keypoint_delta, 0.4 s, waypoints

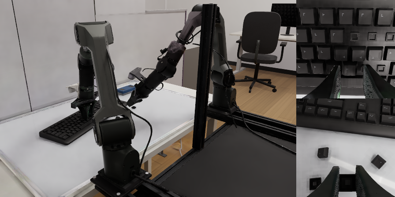R -76 399 980, -65 73 22, 31 -1 95, 16. L -252 432 920, -7 100 0, 42 3 91, 22. Camera 480, 0 36 93, 100 0 0

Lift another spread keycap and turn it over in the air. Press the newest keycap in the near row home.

R499489499500498507496498495 L500499501499501493503500501
